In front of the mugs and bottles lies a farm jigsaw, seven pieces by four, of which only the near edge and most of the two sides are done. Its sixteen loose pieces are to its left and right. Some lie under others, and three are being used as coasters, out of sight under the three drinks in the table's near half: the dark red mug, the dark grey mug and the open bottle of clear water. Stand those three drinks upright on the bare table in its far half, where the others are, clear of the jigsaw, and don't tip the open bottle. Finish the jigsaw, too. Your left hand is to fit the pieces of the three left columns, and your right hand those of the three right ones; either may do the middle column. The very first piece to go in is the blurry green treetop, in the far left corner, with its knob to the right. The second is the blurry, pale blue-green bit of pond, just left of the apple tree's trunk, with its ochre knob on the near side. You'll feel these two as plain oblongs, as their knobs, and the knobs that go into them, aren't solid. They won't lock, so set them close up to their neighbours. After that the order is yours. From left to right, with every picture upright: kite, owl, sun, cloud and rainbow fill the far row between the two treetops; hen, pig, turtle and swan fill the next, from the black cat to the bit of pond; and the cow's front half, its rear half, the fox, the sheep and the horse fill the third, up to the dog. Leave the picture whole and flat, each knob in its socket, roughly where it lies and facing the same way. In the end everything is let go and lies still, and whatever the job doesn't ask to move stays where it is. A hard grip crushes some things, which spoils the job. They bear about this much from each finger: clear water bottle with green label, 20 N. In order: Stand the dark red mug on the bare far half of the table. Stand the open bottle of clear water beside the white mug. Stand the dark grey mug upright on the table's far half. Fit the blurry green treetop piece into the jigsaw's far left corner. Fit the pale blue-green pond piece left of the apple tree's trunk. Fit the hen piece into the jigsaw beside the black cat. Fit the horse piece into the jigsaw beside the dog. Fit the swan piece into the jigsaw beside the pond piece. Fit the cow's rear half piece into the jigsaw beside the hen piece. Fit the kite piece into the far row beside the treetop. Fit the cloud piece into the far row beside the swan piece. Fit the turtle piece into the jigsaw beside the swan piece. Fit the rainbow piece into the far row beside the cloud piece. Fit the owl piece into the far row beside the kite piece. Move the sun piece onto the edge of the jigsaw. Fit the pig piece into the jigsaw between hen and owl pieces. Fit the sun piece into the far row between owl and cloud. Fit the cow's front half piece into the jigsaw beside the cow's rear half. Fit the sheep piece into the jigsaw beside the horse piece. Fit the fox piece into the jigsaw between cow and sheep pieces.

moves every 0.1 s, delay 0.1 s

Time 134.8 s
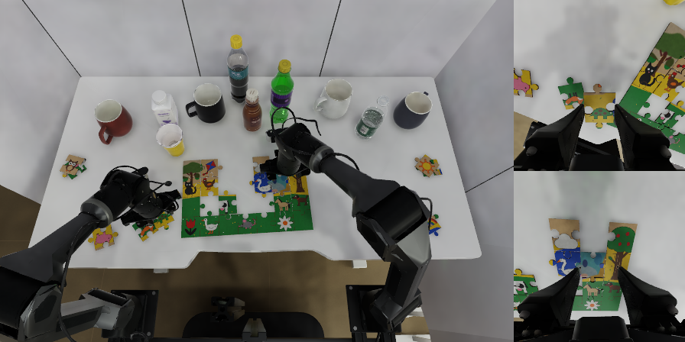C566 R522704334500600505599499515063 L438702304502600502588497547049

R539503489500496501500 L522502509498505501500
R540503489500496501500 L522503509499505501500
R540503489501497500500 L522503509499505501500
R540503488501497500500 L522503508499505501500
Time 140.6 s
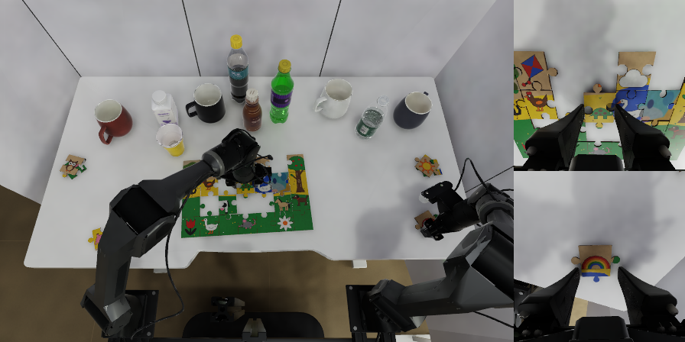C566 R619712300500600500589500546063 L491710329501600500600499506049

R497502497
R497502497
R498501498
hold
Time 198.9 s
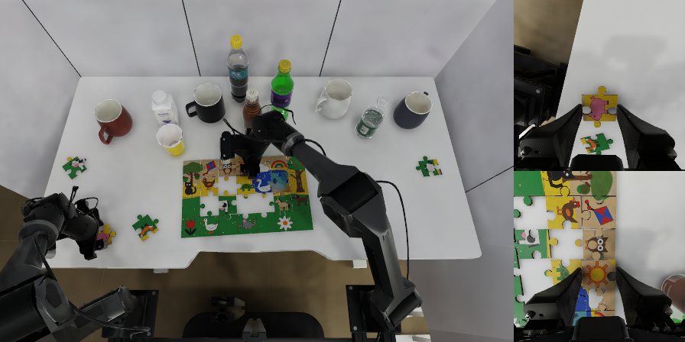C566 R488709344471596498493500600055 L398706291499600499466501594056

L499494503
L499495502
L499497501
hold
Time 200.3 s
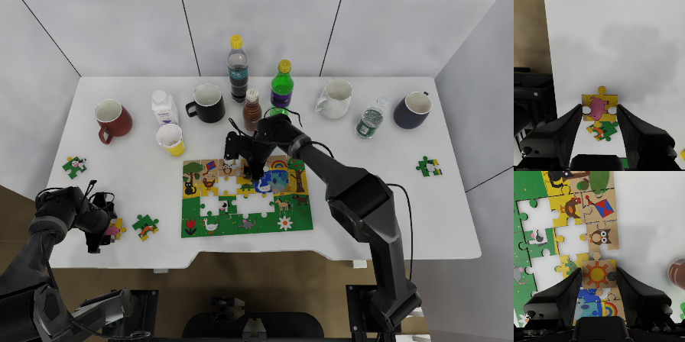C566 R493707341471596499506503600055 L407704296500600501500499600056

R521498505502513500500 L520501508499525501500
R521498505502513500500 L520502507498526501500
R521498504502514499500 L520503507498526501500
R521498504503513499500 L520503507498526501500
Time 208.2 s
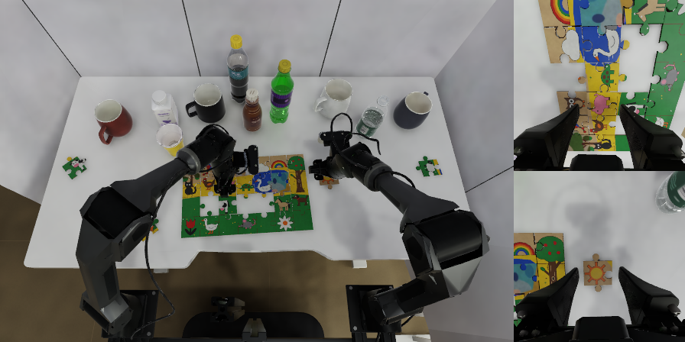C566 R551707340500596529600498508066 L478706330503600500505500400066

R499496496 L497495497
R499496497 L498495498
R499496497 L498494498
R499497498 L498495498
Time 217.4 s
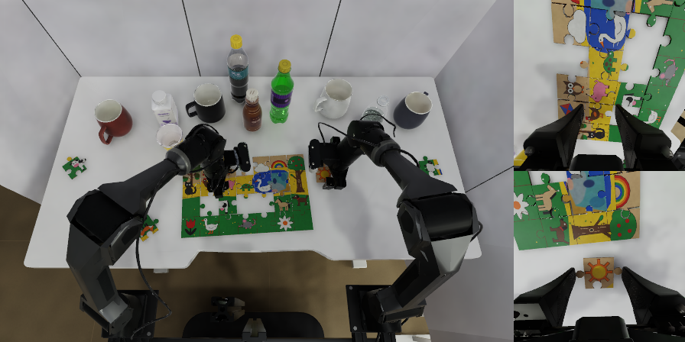C566 R544706336481598499507502600077 L469704328502600499524499403054

R474498509502518500500 L457503494500474500505
R475499509502518501500 L458502495500475500506
R475500509502518501500 L457502495501475500500
R475501509501518500500 L457502497501475500506
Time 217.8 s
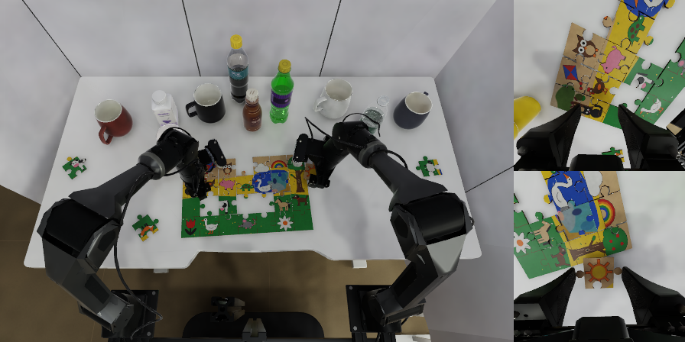C566 R537704337482598503524502597077 L456704326501600499547499412061

R474502509501518500500 L456503498501475499500
R474502509501518500500 L456503500500475499500
R474502508501517501500 L457503502500475499500
R474502509501517501500 L458502505500475500500
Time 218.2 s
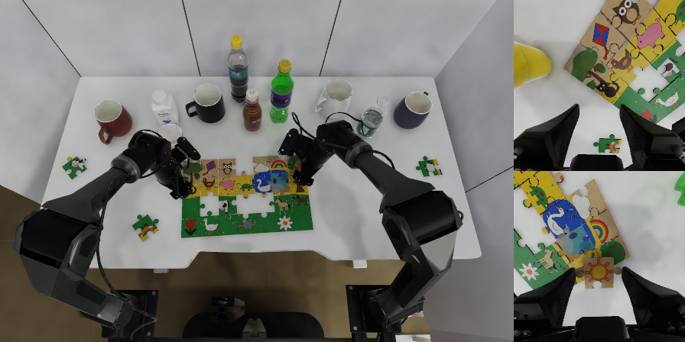C566 R529704339483598506543502590077 L441704325501600500569500428066

R474502509501518501500 L458502506500475499500
R474503508501518500500 L458501507500475499500
R474502508501518500500 L458501507500475499500
R474502507501517500500 L460500508500474499500
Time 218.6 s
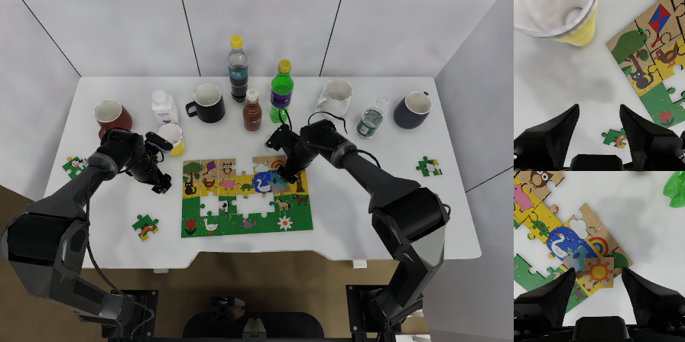C566 R520703341485598510562501579077 L425704327500600500588500452066

R474502507501517500500 L461499509500474499500
R475503505500517500500 L460499510500474498500
R475503504500517500500 L460502509499474498500
R476503504500518500500 L460504508498474498500
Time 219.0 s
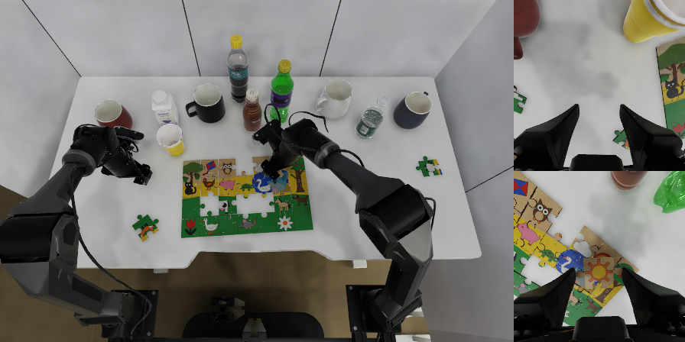C566 R513702343487598514574500567077 L413702330499600503597502476066

R475503504499518500500 L461504508498474498500
R476504504499517500500 L461504509498474498500
R476504504499517500500 L461504509498474498500
R476506503500517500500 L461504509498474497500
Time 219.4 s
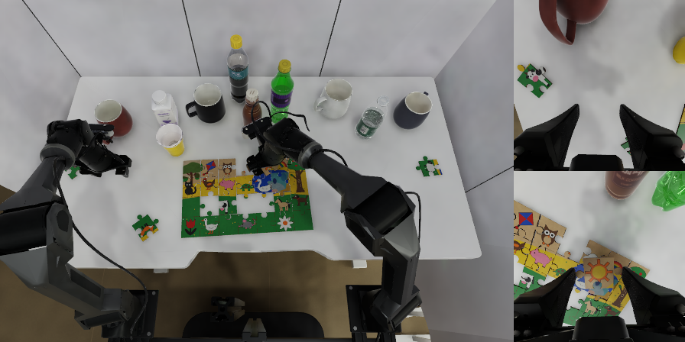C566 R504702344490598516587501549077 L397701334498600503600502507066

R475508503500517500500 L461504508498474497500
R476511503500517500500 L461505508499474497500
R478512503500516499500 L463506508499475498500
R485510502500511499500 L475507505499482498500
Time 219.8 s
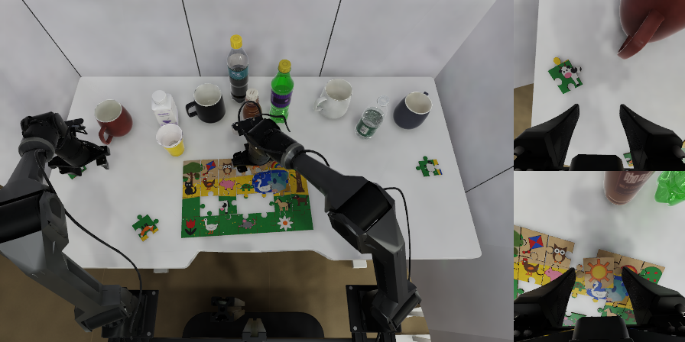C566 R497704345493598519595501531077 L383701337498600502594501534066

R488510502500510499500 L480509504499485497500
R490510502500509499500 L482511503499486497500
R490510501500509500500 L483511504499486497500
R491509500499507500500 L484511503499487498500
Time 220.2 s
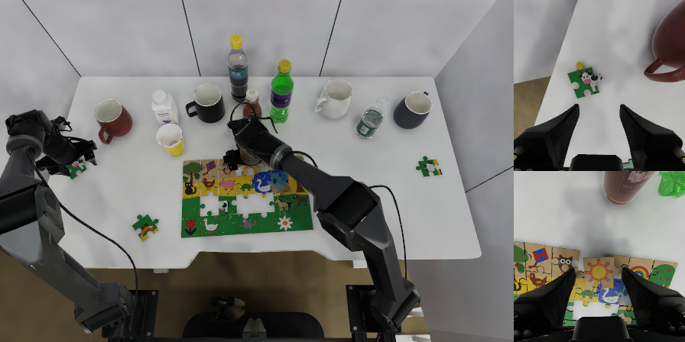C566 R493706346496598520598500520077 L375702338498600502588501548066

R494507500500504499500 L491509502499492498500
R495507500500504499500 L494509501499492498500
R495508500500504499500 L495510501499492498500
R495508500500505499500 L494510501499491498500
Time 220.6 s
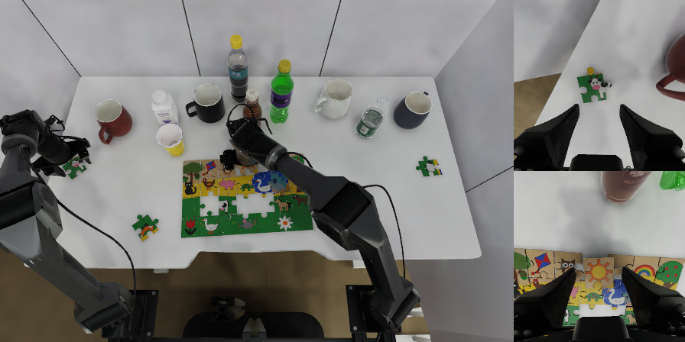C566 R492707346497598520599501514077 L372703339498600502584501555066

R495508500500505499500 L494511501499491498500
R495508500500504500500 L494510501499491498500
R494508500500504500500 L494510501499491498500
R495507500500503500500 L496509500499493498500
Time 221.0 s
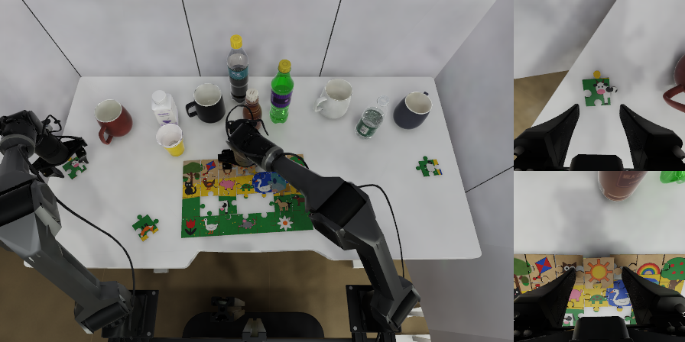C566 R491708346498598520600501508077 L370705339498600502579501562066

R496506500 L499508500499495498500
R498505500 L501507500499497498500
R498505500 L502506500
R498505500 L502506500
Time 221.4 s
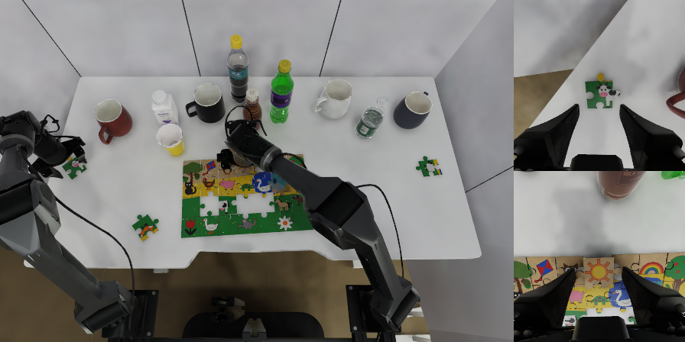C566 R490709346498598520600501506077 L368706340498600502576501565066

R499504500 L502506499
R499503500 L502505499
L501503500
L501502500
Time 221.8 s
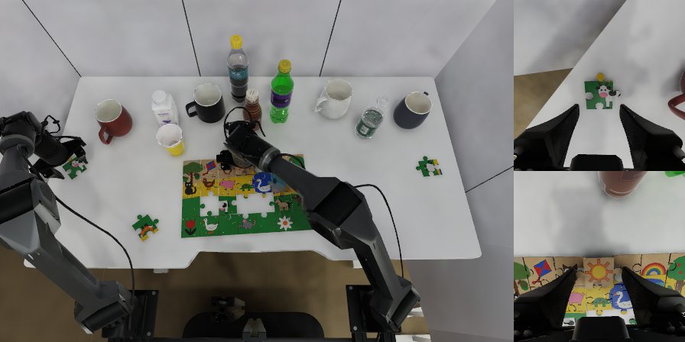C566 R490710346499598520600500506077 L369707339499600501576500566066

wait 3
L500503500
R500501500 L500506499500499500500
R500502500 L500509499
R500503501 L500511498500498500500
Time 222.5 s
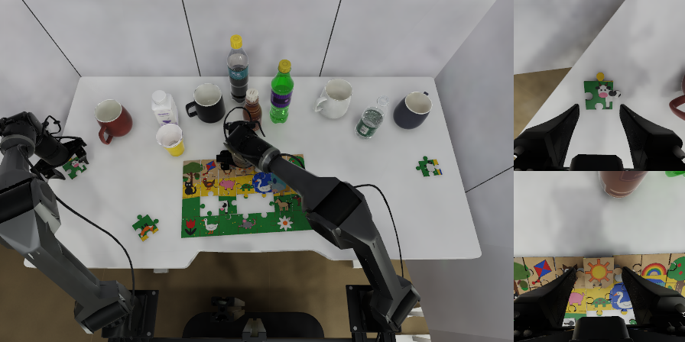C566 R490710346499598520600500506077 L369708339500600500575500566066

R500503501 L500512498
R500502501 L499511499
L499508500
L499505500
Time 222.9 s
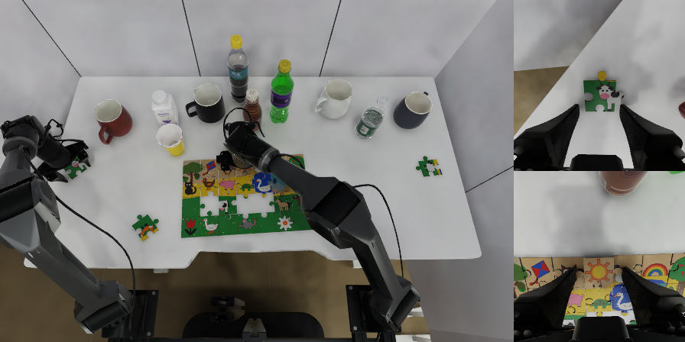C566 R490711346499598519600500506077 L369710338500600500574500567066

L500503500
L500503500
L500502500
L500502501
hold
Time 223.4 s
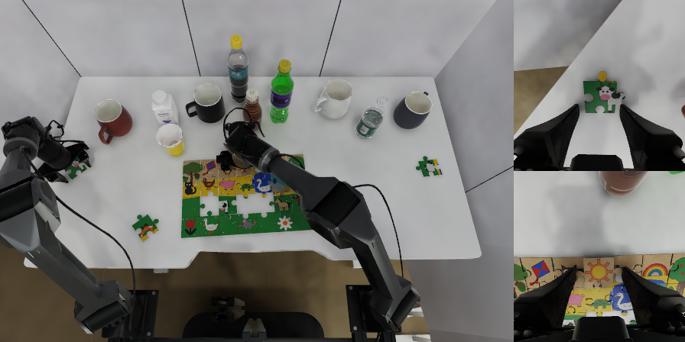C566 R490711346499598519600500506077 L369711338500600500574500567066

hold
hold
L500501501500499500476
L500501500500499500476
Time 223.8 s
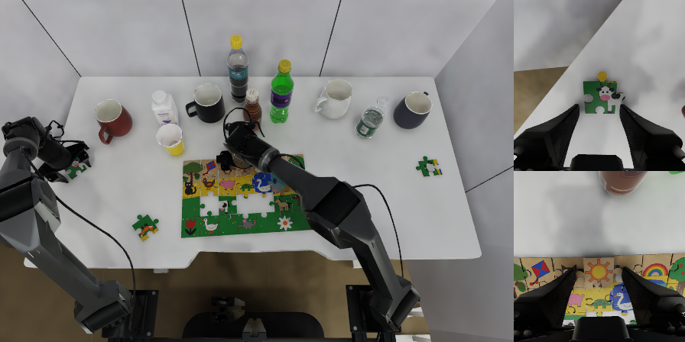C566 R490711346499598519600500506077 L369711339500600501574500568055

L500500499500500500488
L500500499499500500494
L500496499499500500494
L500491499500500500494
L500489499500500500504
L500486500
L500483500
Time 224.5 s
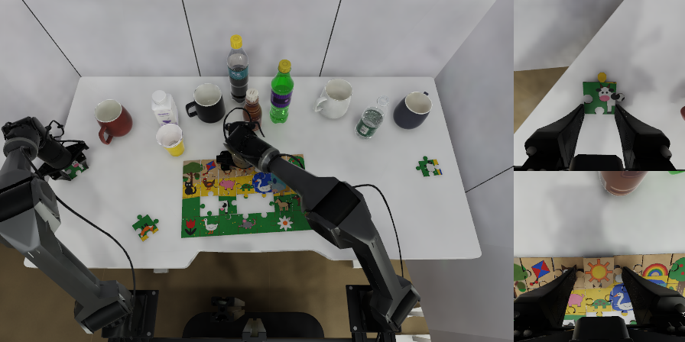C566 R490711346499598519600500506077 L369711339500600501573500568049

L499481501
L499480502
L499482502
L499485501
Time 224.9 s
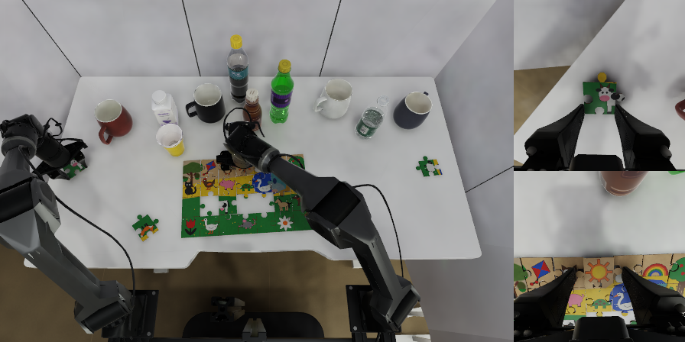C566 R490711346499598519600500506077 L369708339500600500573500568049

L499488501
L499489501
L499489501
L499489501
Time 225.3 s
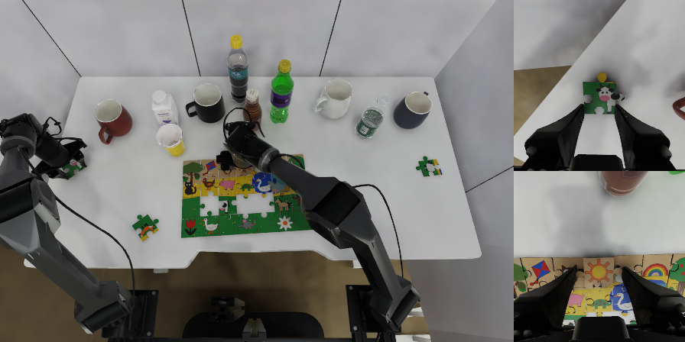C566 R490711346499598519600500506077 L369708338500600500573500568049

L499491501
L499494501
L499497500
hold
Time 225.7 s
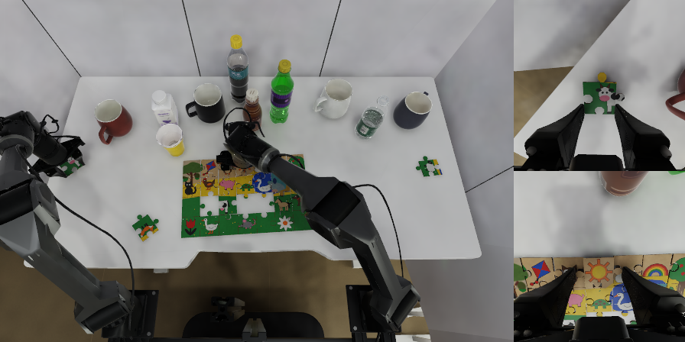C566 R490711346499598519600500506077 L369705339500600501573500568049

hold
hold
R500500500500500500514
R500500500500500500511
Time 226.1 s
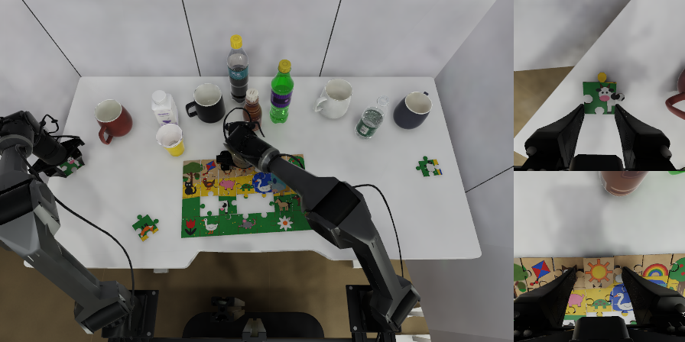C566 R490711346499598519600500506081 L369705339500600501573500568049

R500500500500500500506
hold
hold
hold
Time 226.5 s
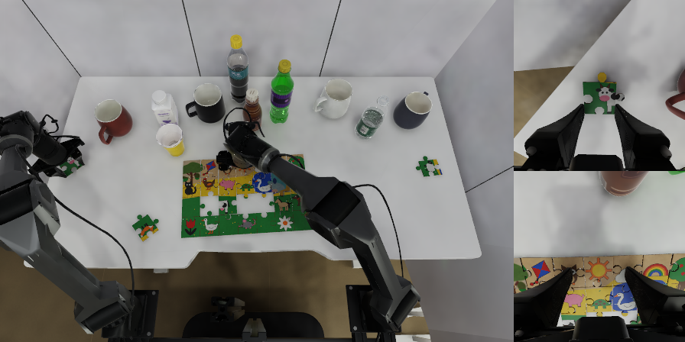C566 R490711346499598519600500506088 L369705339500600501573500568049

R500499500
R499498500
R500487500
R500476499
R502480498
R503487496
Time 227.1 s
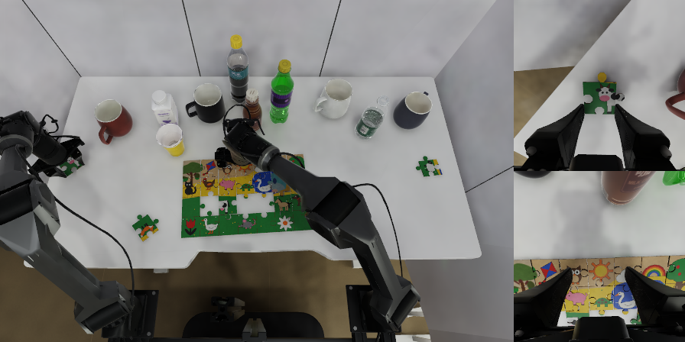C566 R489706348498598521600501506088 L369705339500600501573500568049

R503494496
R502496496
R502496496
R502497496
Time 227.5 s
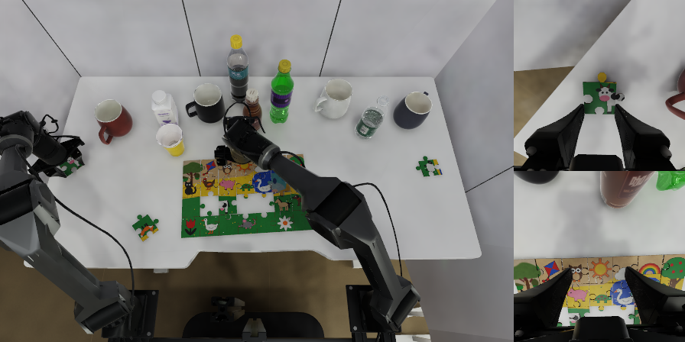C566 R489705347498598521600501506088 L369705339500600501573500568049

R501497497
R501498497
R500499498
hold
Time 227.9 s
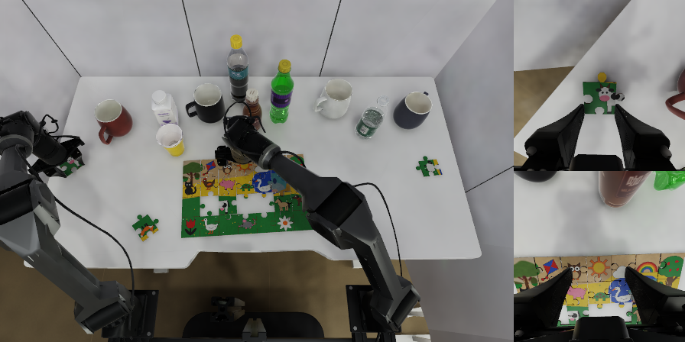C566 R490704347499598520600500506088 L369705339500600501573500568049

hold
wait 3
R514502496 L511500497500502500500
R529502493 L522500493500504500500
R538502492 L530502490499506500500
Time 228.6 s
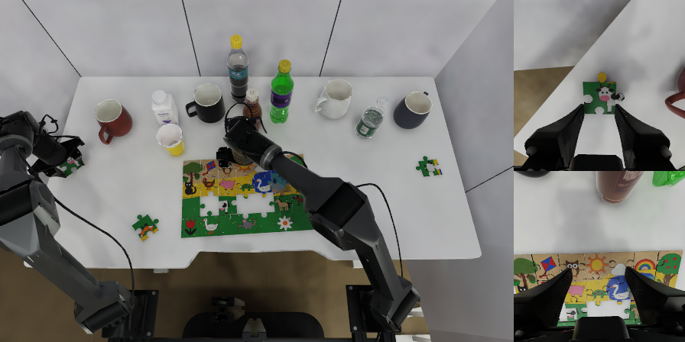C566 R493705344500598518600498507088 L371704337500600501574500567049

R541501496 L534503490499507500500
R541501497 L534504491500507500500
R541502496 L534503490500506500500
R541502496 L534503491500506500500
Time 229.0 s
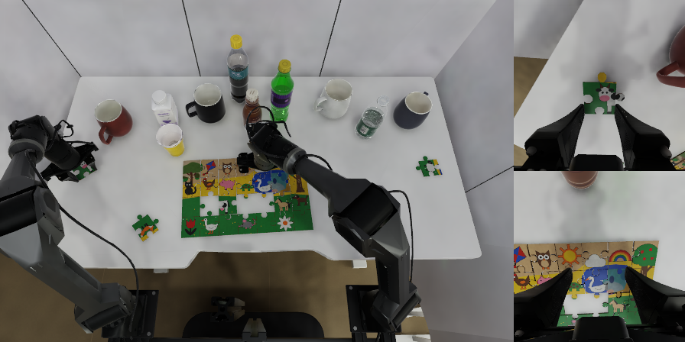C566 R506705341500598518600499507088 L380704334501600500578500562049

R541502496 L534503490500506500500
R541502496 L534503490501506500500
R540502496 L534504490501506500500
R541502497 L534504490500506500500
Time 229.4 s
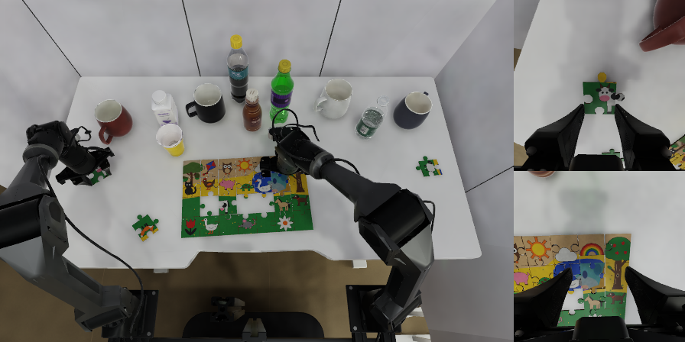C566 R522705338500598518600499507088 L393704331501600500583499556049

R541502498 L534503490500507500500
R542501500 L534503489500507500500
R542501501 L533503489500506501500
R542501503 L533504489500506501500
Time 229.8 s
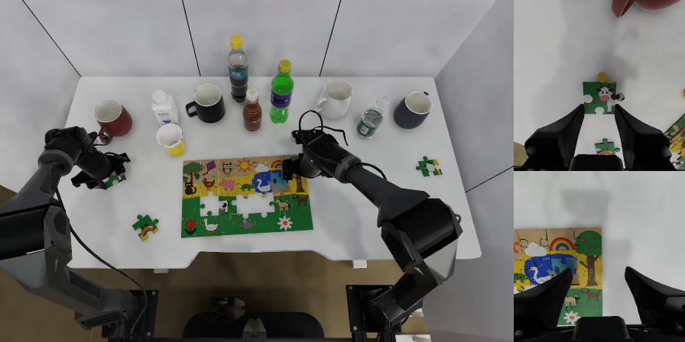C566 R535705337499598518600499507088 L402704328501600500586499550049

R542501504 L533504489500506501500
R543501505 L533504489500506500500
R543501506 L533503488500506500500
R543501506 L532503488500507500500
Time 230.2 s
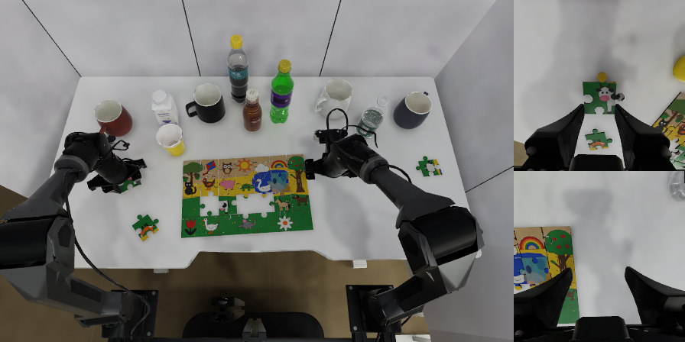C566 R551705337499598518600500507088 L414703324501600500590499543049

R543501506 L533503488500507501500
R543500506 L533504488500506501500
R544500507 L533504488500506501500
R544499507 L532504488500506500500
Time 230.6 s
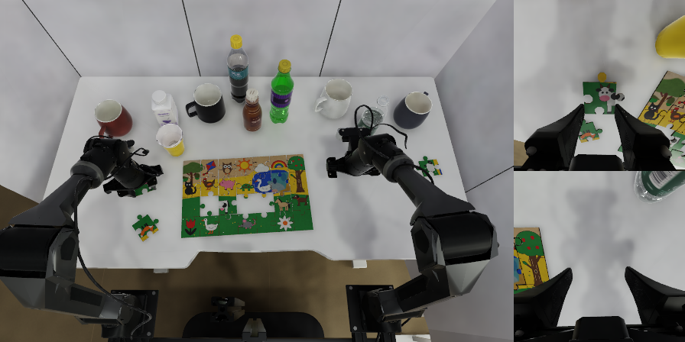C566 R565705339498598518600501507088 L425703321501600500593499537049

R544499507 L532504488500506500500
R544497507 L532504488500506500500
R544496508 L532503488500506501500
R544496507500499500500 L532503488500507501500
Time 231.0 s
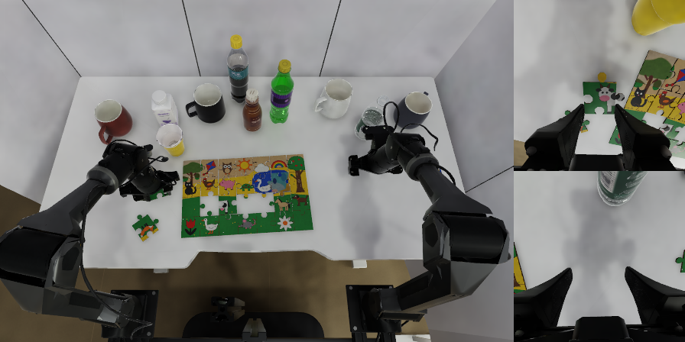C566 R580704340497598520600501507088 L436703318501600500595499530049

R544497505497499500500 L532503487500507501500
R544499504495498500500 L532503487499506501500
R545500503493498499500 L531503487499506501500
R545502503493497499500 L531504487499506501500
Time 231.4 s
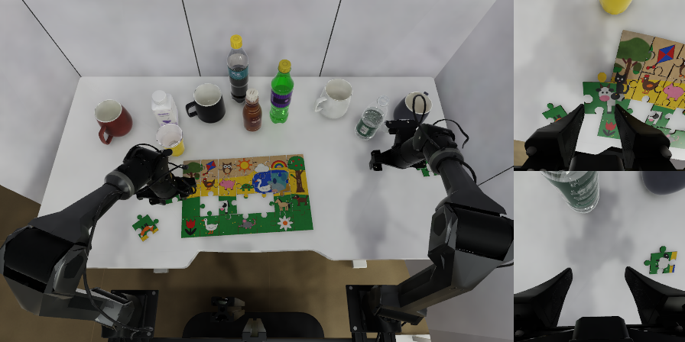C566 R594702343498599517600501508088 L446703315501600500597499523049

R545503502492497499500 L531504488499506501500
R546505501492497499500 L532507489499506501500
R544507500492497499500 L530509489499506501500
R532508500494498499500 L520509492499505501500
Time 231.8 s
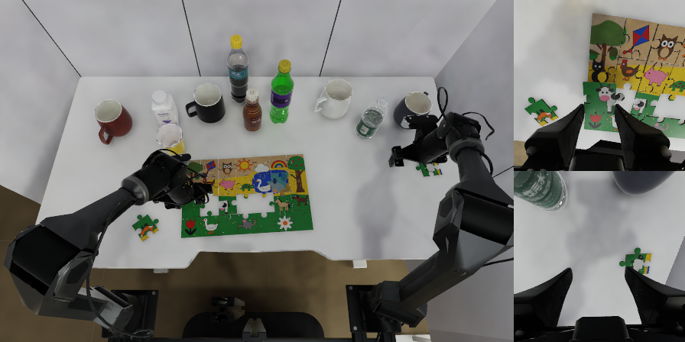C566 R608702344497599510599502511088 L457703311502600501599498516049

R528510499495498499500 L516510493499504501500
R526510499495498499500 L515511495499504501500
R526510499495498499500 L515511495499504501500
R524509499495499498500 L514510497500503501500
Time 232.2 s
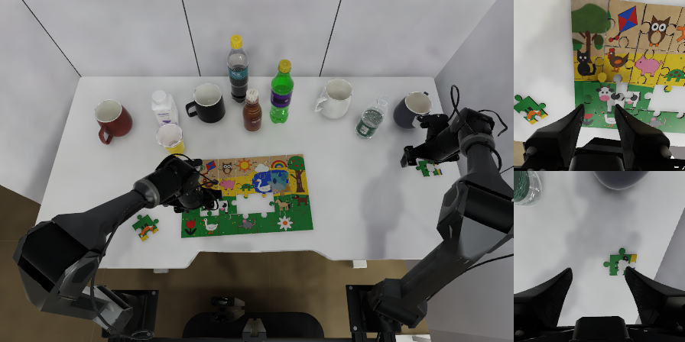C566 R616704345498600506599502513088 L461705309501600499599499512049

R516507498497499499500 L509508498
R513508498497499499500 L508509499500502501500
R512509498497499499500 L507510499
R513509498496499499500 L507510499500503501500
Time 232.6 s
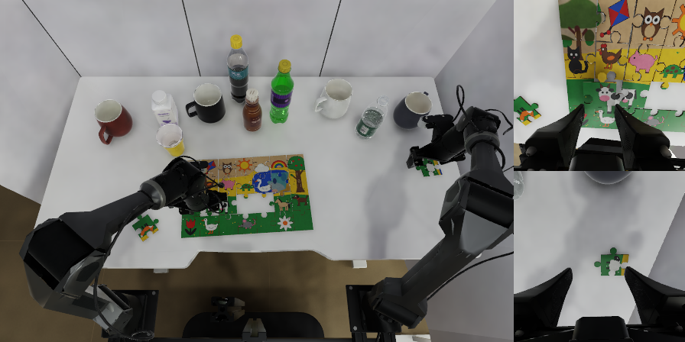C566 R619705345498600503599501514088 L463706308501600499599499510049

R513509498496499499500 L507510498
R513509498497499499500 L507510498
R513509497497500499500 L507510498500503501500
R511508497497500499500 L505509498
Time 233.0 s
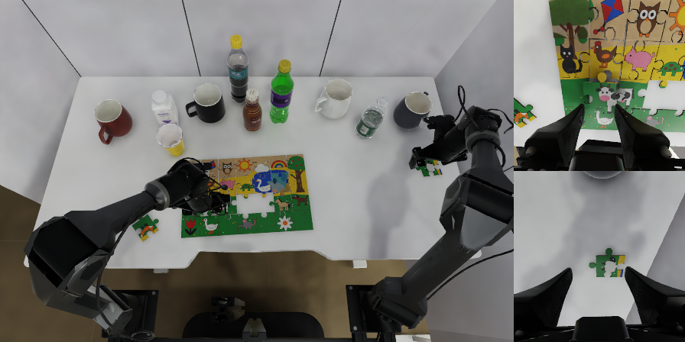C566 R621707345498600501599501515088 L465707308501600500600499509049

R509506498 L504508499
R507505498 L502507499
R505505498 L502507500
R505505498 L502506500
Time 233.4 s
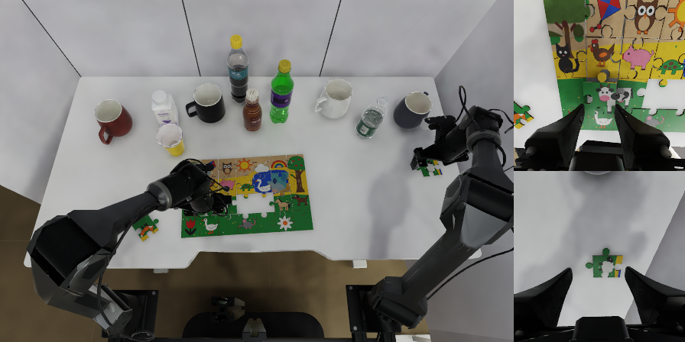C566 R623707345499600500599501515088 L466707308501600500600499508049

R505505498 L502506500
R504504498 L502505500
R503502499 L501503500
hold
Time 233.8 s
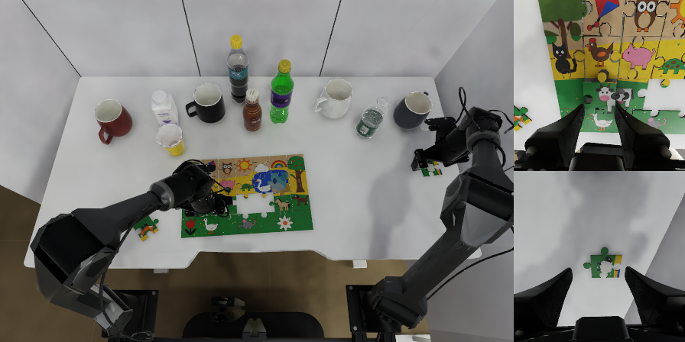C566 R624708344499600499599501515088 L466709308500600500600500507049

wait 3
R501503500 L500501500
R502506500 L500502501
R502508500 L500502501
R503509499500501500500 L501502502
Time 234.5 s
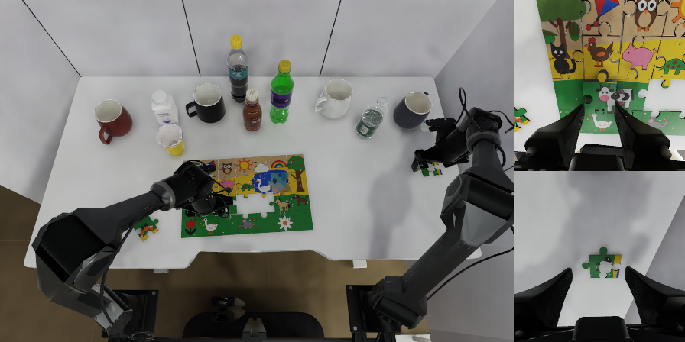C566 R624709344499600498599501515088 L466709308500600499600500507049

R503510499 L501502502
R503511499 L501502502
R501508500 L500501502
R500505500
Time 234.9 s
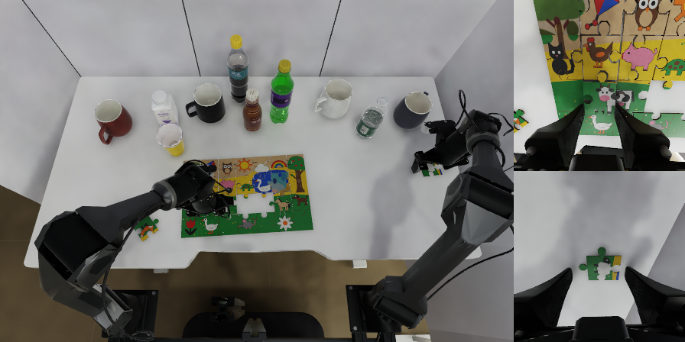C566 R625712344499600497599502514088 L466710308500600499600500507049

R500503500
R500503500
R500503500
R500503500
R500502500
